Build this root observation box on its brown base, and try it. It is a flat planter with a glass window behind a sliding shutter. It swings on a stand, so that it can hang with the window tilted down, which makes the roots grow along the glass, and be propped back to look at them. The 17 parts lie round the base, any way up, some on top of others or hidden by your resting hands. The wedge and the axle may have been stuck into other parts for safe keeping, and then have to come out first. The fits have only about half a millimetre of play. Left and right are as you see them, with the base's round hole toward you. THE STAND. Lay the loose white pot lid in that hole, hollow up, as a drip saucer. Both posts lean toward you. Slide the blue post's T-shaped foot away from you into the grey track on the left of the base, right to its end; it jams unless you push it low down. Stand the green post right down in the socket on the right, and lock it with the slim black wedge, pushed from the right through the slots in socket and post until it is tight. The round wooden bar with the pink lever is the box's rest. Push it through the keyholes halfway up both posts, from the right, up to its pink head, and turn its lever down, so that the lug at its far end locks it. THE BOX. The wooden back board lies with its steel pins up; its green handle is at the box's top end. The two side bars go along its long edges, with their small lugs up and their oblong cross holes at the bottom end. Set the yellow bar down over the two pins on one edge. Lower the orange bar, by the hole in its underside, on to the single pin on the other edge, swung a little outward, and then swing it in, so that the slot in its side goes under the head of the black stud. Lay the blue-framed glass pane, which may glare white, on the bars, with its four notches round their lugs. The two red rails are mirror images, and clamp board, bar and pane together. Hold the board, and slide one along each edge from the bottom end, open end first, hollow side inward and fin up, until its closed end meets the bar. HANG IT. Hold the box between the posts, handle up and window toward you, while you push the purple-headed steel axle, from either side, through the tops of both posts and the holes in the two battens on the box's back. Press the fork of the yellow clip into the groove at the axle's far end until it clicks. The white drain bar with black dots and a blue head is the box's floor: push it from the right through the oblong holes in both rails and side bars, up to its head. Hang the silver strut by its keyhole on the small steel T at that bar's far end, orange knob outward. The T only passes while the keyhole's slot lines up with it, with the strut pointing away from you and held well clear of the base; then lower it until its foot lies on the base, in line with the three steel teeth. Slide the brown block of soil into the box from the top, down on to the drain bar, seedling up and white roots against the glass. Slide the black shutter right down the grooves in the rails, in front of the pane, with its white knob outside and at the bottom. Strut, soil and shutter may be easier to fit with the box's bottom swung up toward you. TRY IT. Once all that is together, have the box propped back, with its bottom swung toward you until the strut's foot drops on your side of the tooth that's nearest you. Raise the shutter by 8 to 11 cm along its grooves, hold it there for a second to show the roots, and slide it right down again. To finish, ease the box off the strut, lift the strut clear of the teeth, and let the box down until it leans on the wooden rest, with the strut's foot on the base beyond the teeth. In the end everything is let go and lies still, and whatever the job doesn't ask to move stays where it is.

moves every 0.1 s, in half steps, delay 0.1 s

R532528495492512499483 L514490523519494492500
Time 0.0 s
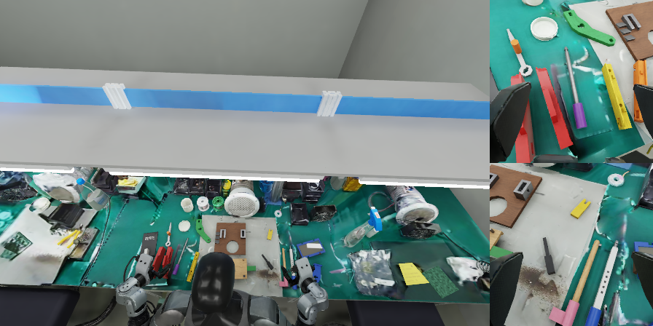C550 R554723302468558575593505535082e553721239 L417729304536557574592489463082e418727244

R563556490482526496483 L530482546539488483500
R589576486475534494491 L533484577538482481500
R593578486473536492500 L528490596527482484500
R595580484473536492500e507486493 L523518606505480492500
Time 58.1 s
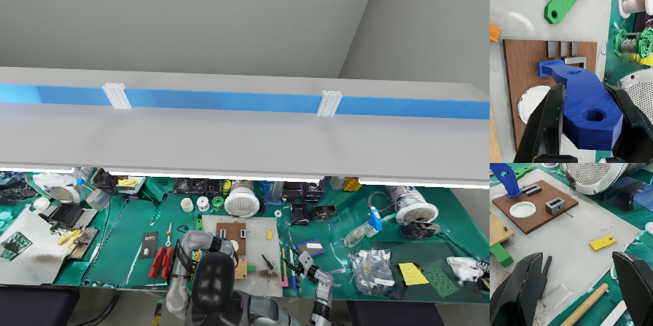C550 R553731312432537564569501573052e562708242 L475741327474571565500432574027e457682309

L502512502e513482493
L502510502502502498490
L500512500
L500508500
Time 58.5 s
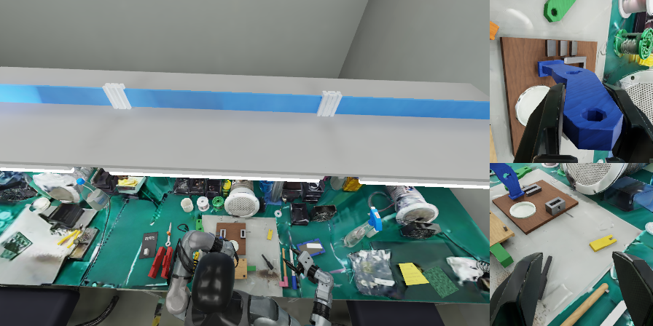C550 R553731312432537564569501573052e562708242 L475742328474571566498431573027e458680308

L500506500e506492495
L500506498e506492495
hold
L500504498
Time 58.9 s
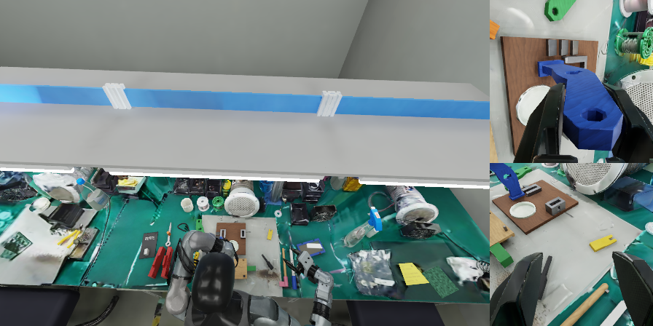C550 R553731312432537564569501573052e562708242 L475742328475571566498431573027e459679308

hold
hold
hold
hold
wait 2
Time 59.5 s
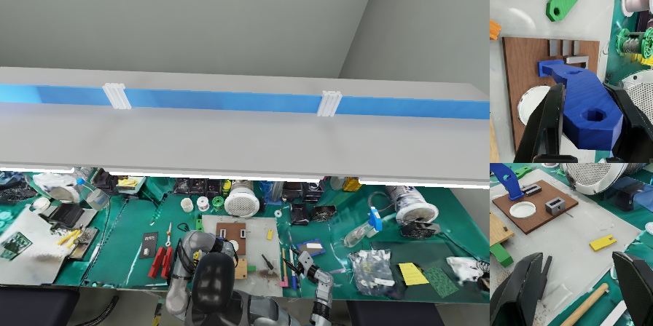C550 R553731312432537564569501573052e562708242 L475743328475571566498432573027e459679308

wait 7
L500500500500502500490
hold
hold
hold
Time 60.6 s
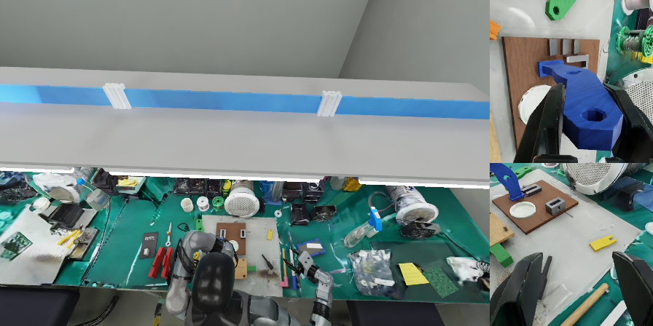C550 R553731312432537564569501573052e562708242 L475743328476571566499432573027e459679308

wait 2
L500504504
L501506506
L501504506
L501502506
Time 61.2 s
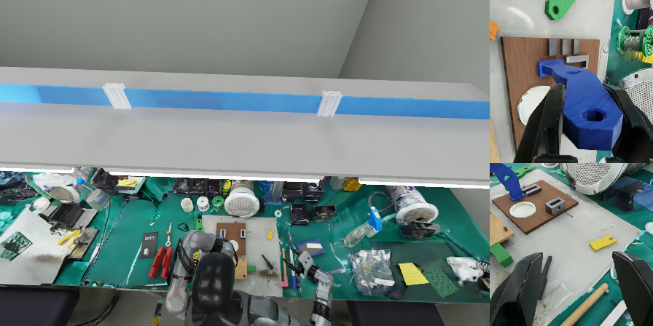C550 R553731312432537564569501573052e562708242 L475743328476571566499432573027e459679308

L501502508e508492495
L501502506e508490495
L501500508
L501500508
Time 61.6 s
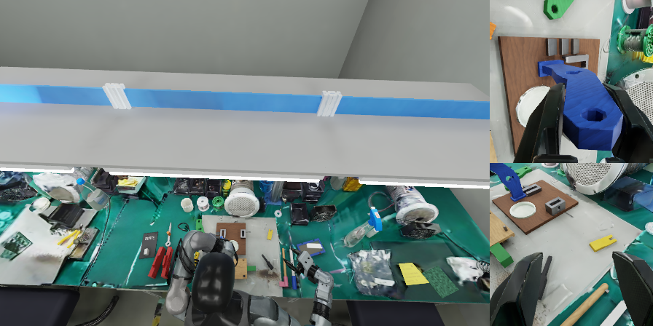C550 R553731312432537564569501573052e562708242 L475743329476571566500432573027e460678308

L501498510
L501498510
L503498510
L503498510
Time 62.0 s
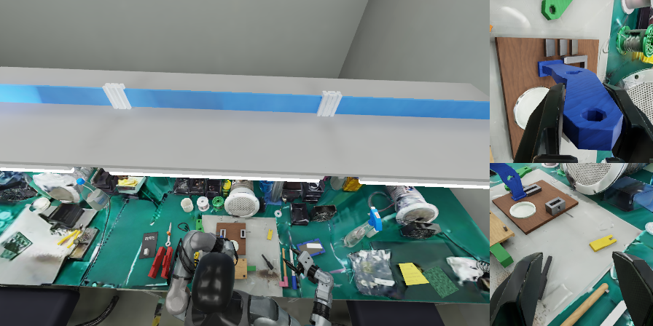C550 R553731312432537564569501573052e562708242 L475743330475571566500432574027e460678308

L503496512504500498490
L505496512
L503496512
L503496514
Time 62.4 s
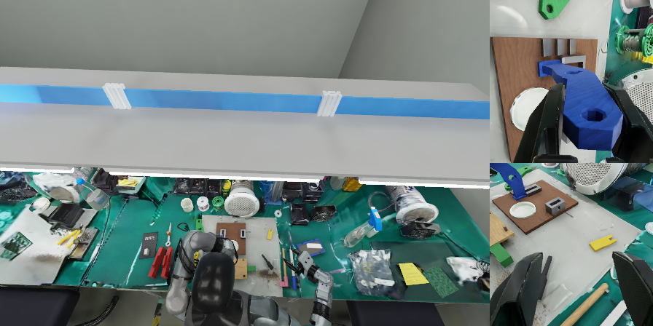C550 R553731312432537564569501573052e562708242 L475743331476571566500432574027e460678308

L503496512
L503496510
L503496508
L503496506
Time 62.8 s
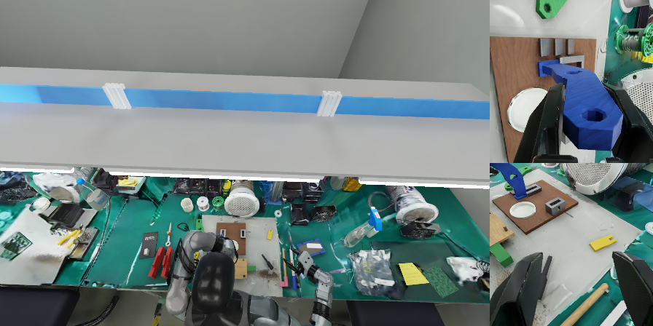C550 R553731312432537564569501573052e562708242 L475743332476571566500432574027e460678308

L503496506
L503496506
L503496506
L503496506
L503496506
L502496504
L502496504
L502498504
L502498504
L502496504
L502496502
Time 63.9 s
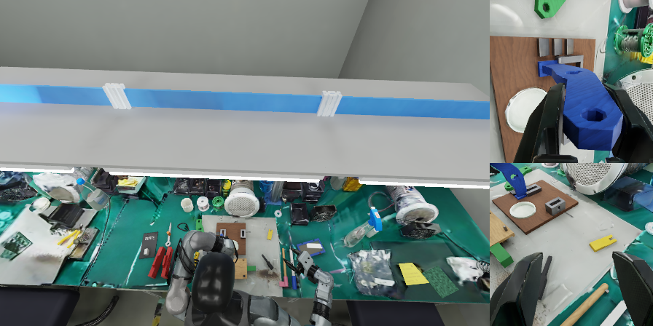C550 R553731312432537564569501573052e562708242 L475743332476571566500432573027e460678308

L502496502
L502496502
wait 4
L500498504
L501498508
L501498510
L499498512
L499498514
L499498512
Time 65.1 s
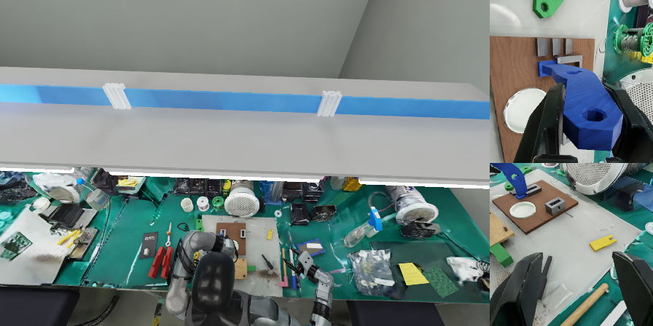C550 R553731312432537564569501573052e562708242 L476743333476571566500432574027e460678308

L499498512
L499498512
L499498514
L499498514
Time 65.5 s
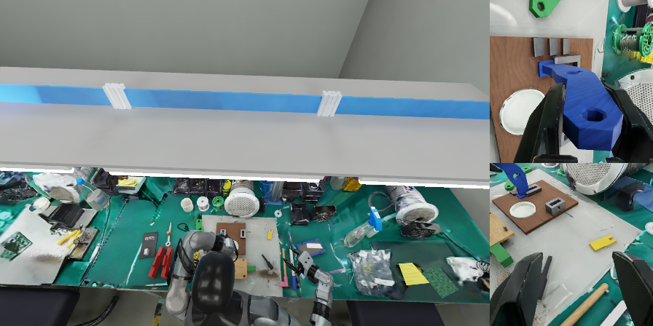C550 R553731312432537564569501573052e562708242 L476743334476571566500432574027e459678308

L499496514
L499496512
L499496510
L499498510
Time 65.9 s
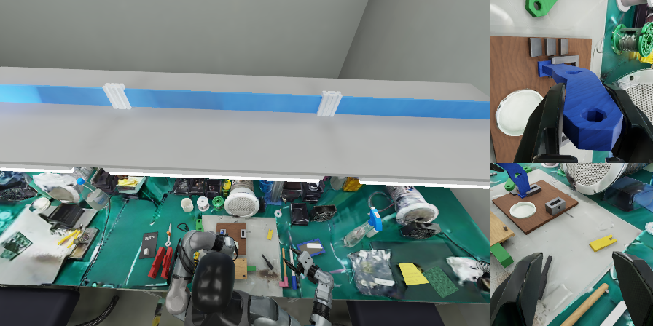C550 R553731312432537564569501573052e562708242 L476743335476572566500433574027e459679308

L499498508
L499496508
L499496506
L499498506
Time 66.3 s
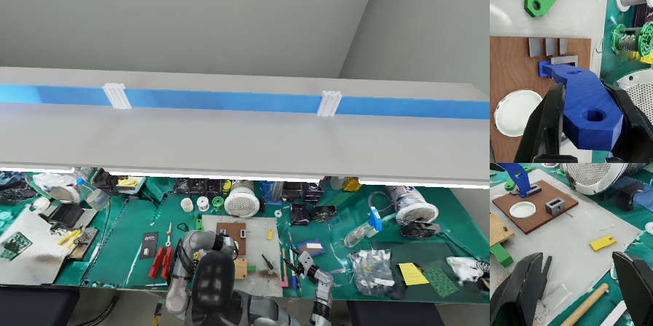C550 R553731312432537564569501573052e562708242 L476743335476571566500432574027e459679308

L499498506
L499498506
L499498506
L499498506
L499496506
L499496506
L498498504
L498498504
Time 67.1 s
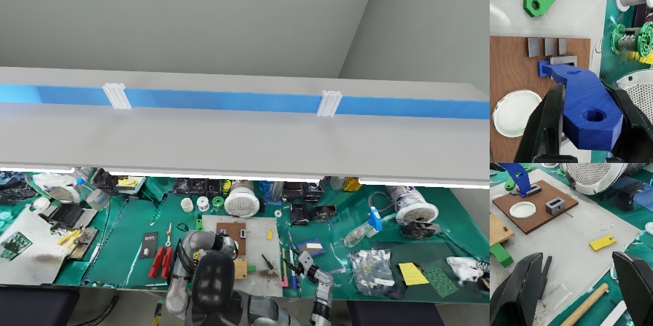C550 R553731312432537564569501573052e562708242 L475743335476571566500432574027e459679308

L500498504
L500498504
L500498504
L500498502
hold
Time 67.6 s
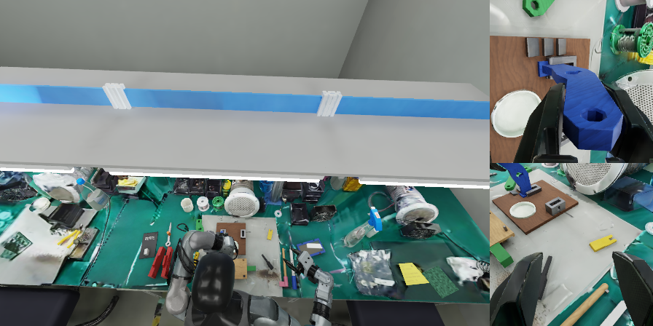C550 R553731312432537564569501573052e562708242 L475743336476571566499432573027e459679308

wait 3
L501498506
L499498508
L499498510502502500490
L499498510
L499496510
L499496510
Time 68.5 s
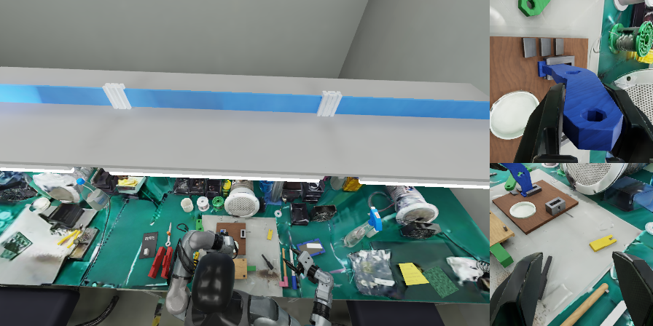C550 R553731312432537564569501573052e562708242 L475743337477571566500432573027e459679308

L499496512
L499496512
L499496510
L499496510
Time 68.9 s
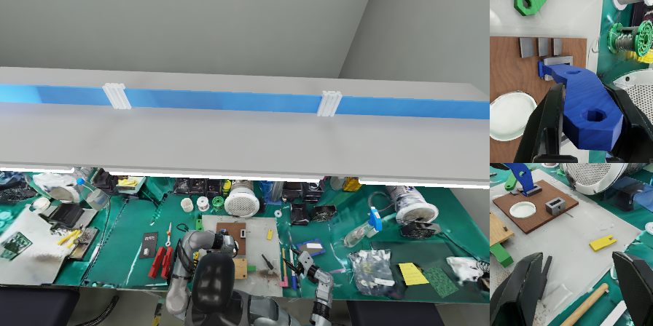C550 R553731312432537564569501573052e562708242 L475743338477571566500432573027e459679308

L499496512
L499496512
L499496512
L501496510
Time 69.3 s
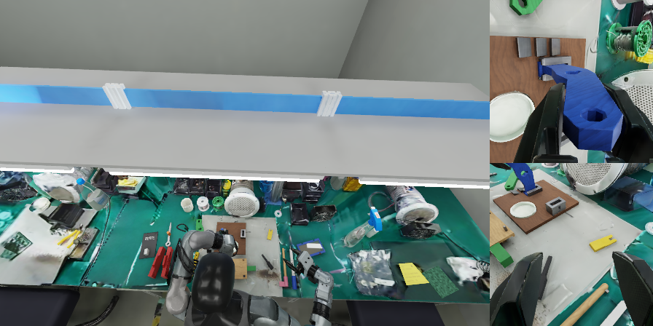C550 R553731312432537564569501573052e562708242 L475743339477571566500432573027e459679308

L501498508
L501496506
L500496504
L500496502
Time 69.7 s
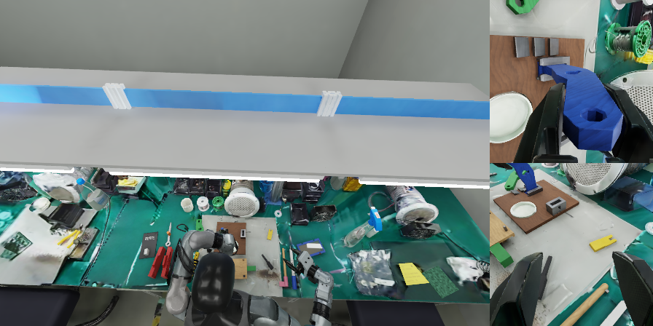C550 R553731312432537564569501573052e562708242 L475743340477571566500432573027e459680308

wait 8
L500500500500500500522
L500500500500500500522
L500504498498500500518
L499514488492498501500
L497516486490498501500
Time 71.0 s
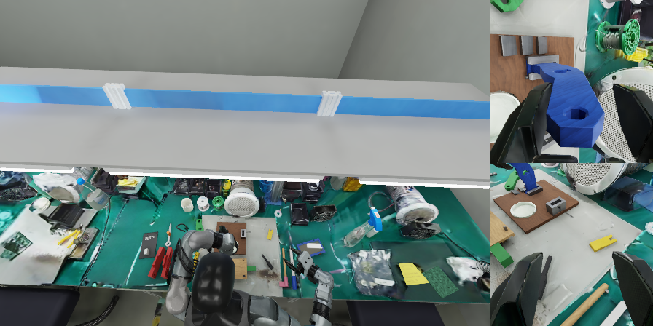C550 R553731312432537564569501573052e562708242 L476741342477568570500429570048e458679308

L497516486490498501500
L497518486490498499500
L497516486490498499500
L499516486490498499500
L499516486490500501500
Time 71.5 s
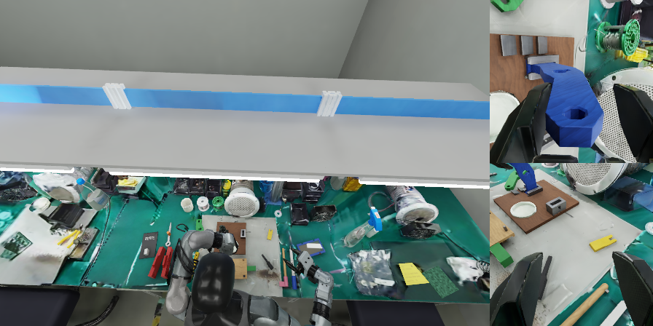C550 R553731312432537564569501573052e562708242 L476741342477568569500429570049e458679308

L499516486490500501500
L499516486490500501500
L497516486490498501500
L497516486492498501500
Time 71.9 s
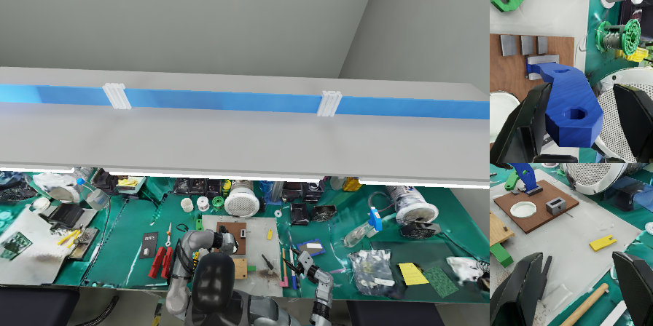C550 R553731312432537564569501573052e562708242 L476741342477568569500429570049e458679308

L497516486492498501500
L502494474492498501516
L505474463490500501516
L506460451488498501509
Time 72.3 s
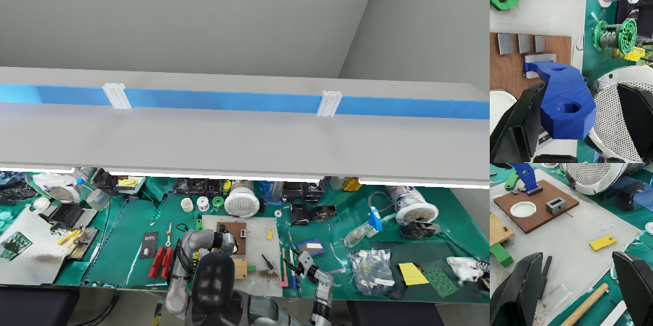C550 R553731312432537564569501573052e562708242 L477739341478568570500428569059e458677308

L504462449488498503500
L504458451490498503500
L502458454488498503500
L496474458476488482500
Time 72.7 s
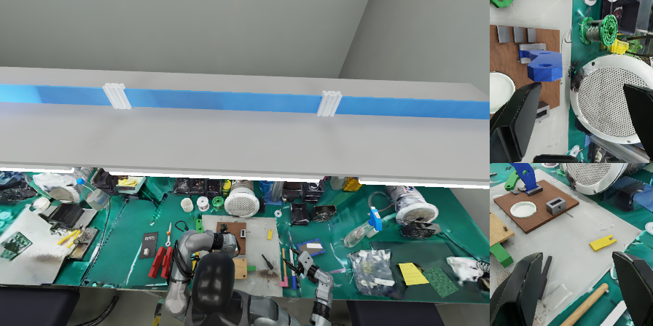C550 R553731312432537564569501573052e562708242 L479727337478566572500427568065e458669304

L491484471473480464500
L481492484472474452500
L479494488474472452500
L466502497478468454500
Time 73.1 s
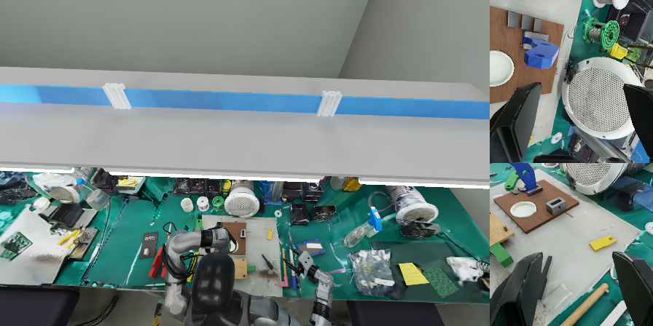C550 R553731312432537564569501573052e562708242 L476720335485575564476434571065e448665301

L456512504480464458500e422528501
L449526512485460461500e426540500
L445532519491458463500
L448542525497456464500
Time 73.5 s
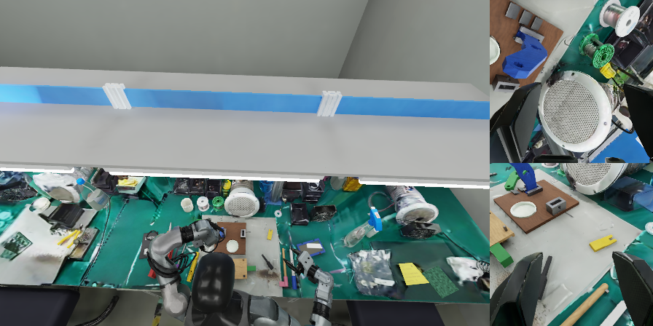C550 R553731312432537564569501573052e562708242 L466720339490581558443448564065e434668300

L448552529499456466500
L454566530497456466500
L456574530497454464500
L462584527497454462500
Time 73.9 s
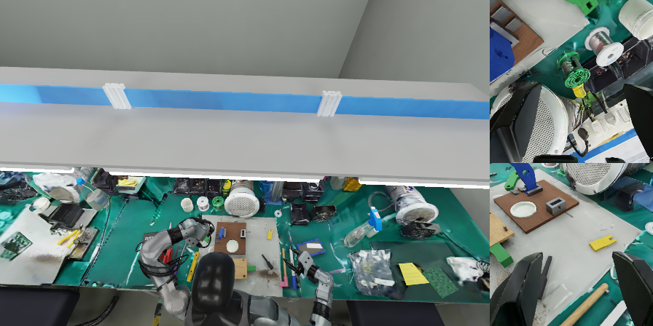C550 R553731312432537564569501573052e562708242 L455727346489581557418460542065e424676299

L464588527499454460500
L470596525496456458500
L472600523496456458500
L474608520496454456500
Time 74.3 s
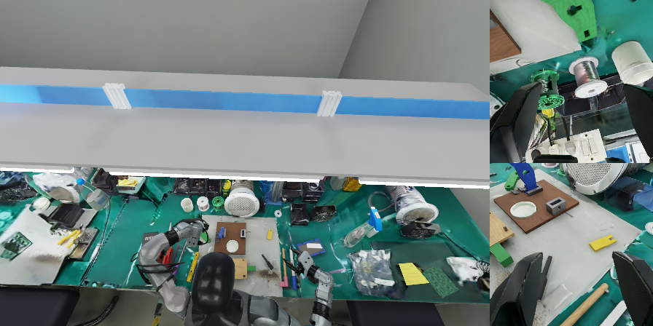C550 R553731312432537564569501573052e562708242 L446742351490583554403479514065e420685298

L473612518494454456500e496572504
L489574511495472468500e498552504
L505530508498488482500
L516504503501500490500
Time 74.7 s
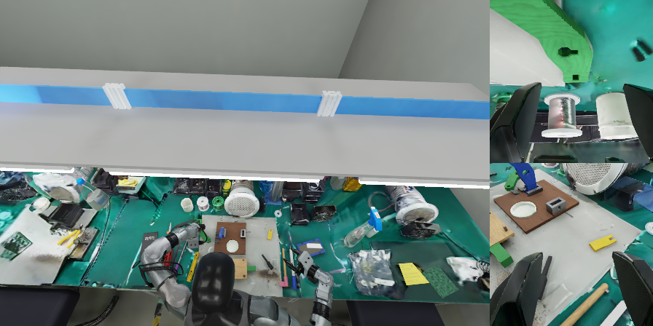C550 R553731312432537564569501573052e562708242 L440757354492586550401496491065e419695299

L515510493497502492500
L515510491497502492500
L515512489495502492500
L515512491495502492500
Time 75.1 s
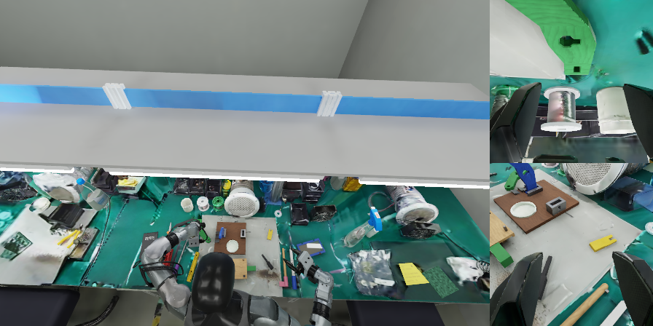C550 R553731312432537564569501573052e562708242 L440757355492585552401497490065e419695299

L515514489495502492500
L517514488495502492500
L517514488495504492500
L515514489493504493500
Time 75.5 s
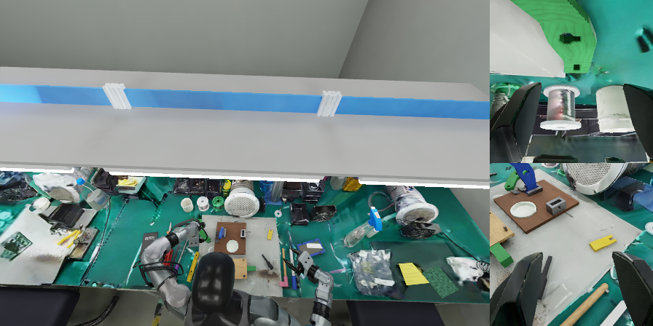C550 R553731312432537564569501573052e562708242 L440756355492585553401497489065e419695299

L515516487493504493500
L515516487493504493500
L517514488495502492500
L517514488495502492500
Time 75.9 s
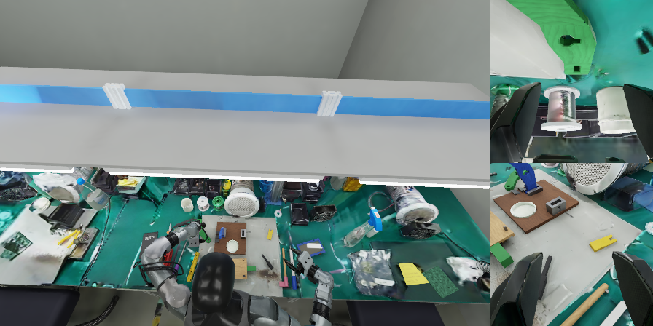C550 R553731312432537564569501573052e562708242 L440757355492585552401497490065e419695299

L517514488495502492500
L517514486493504493500
L517514486493504493500
L517516486493504493500
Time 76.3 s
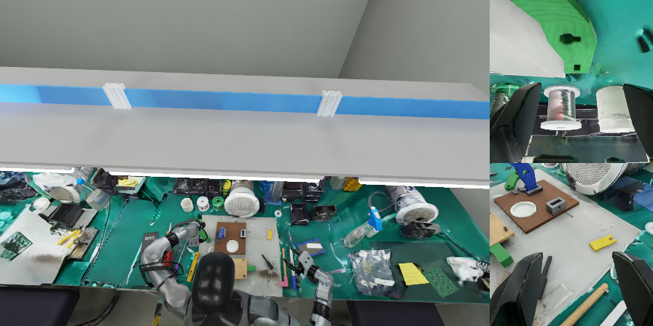C550 R553731312432537564569501573052e562708242 L440756355492585552401497490065e419695299

L517514488495502492500
L517514488495502492500
L517514488495502492500
L515514489493504493500
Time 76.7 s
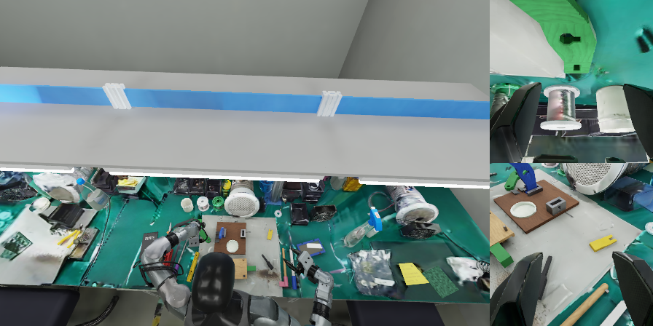C550 R553731312432537564569501573052e562708242 L440756355492585553401497489065e419695299

L517514486493504493500
L517516486493504493500
L517514488495502492500
L517514488495502492500
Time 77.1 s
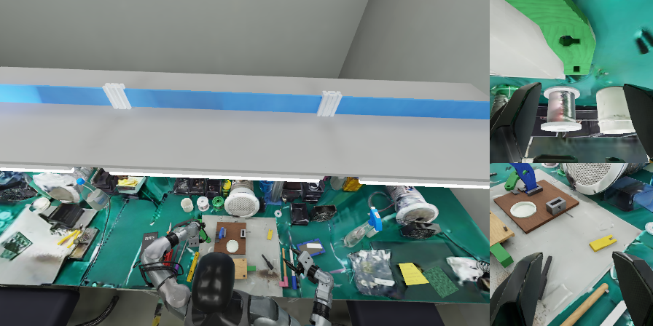C550 R553731312432537564569501573052e562708242 L440757355492585552401497490065e419695299

L517514488495502492500
L517514488493504493500
L517514486493504493500
L517516486493504493500
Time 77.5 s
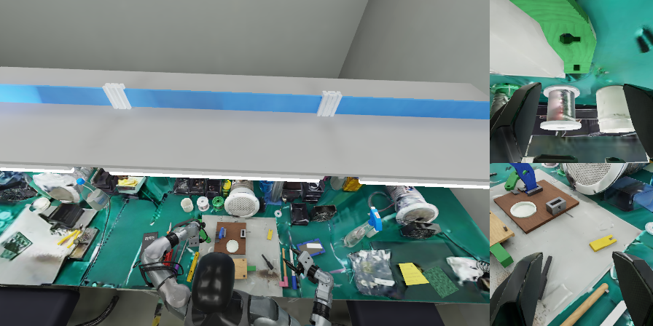C550 R553731312432537564569501573052e562708242 L440757355492585552401497490065e419695299

L517514488495502490500
L515514489495502492500
L515514489495502492500
L515514489495502492500
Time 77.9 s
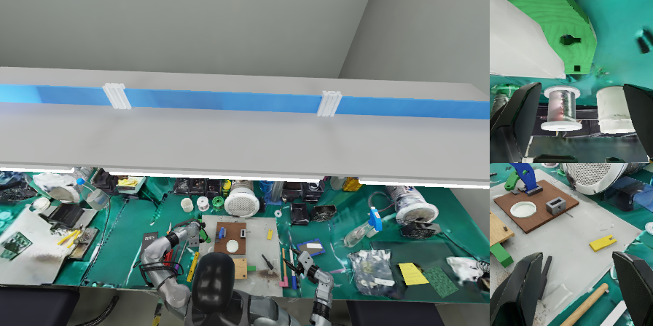C550 R553731312432537564569501573052e562708242 L440757355492585552401497490065e419695299

L515514489495502492500
L519516484493504493500
L521520482493504493500
L523520482493502493500
L523522482493502493500
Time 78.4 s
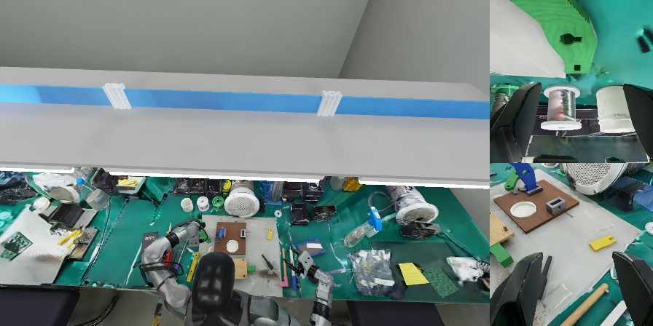C550 R553731312432537564569501573052e562708242 L440757355492585553401497489065e419695299

L523520482495502492500
L520520480493502493500
L521518482493504493500
L517518484493502493500
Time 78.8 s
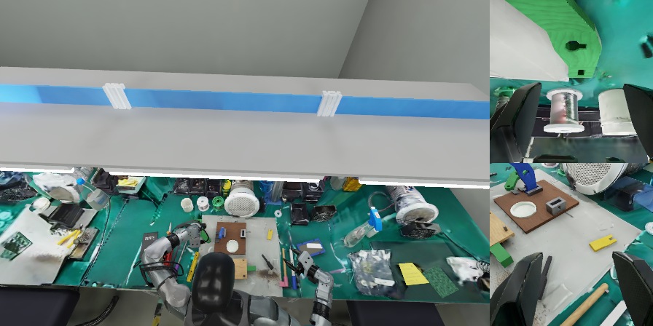C550 R553731312432537564569501573052e562708242 L441757354492585552401497489065e419695299

L517518484495502492500
L513516487495502492500
L511512489493504493500
L507510491493504493500
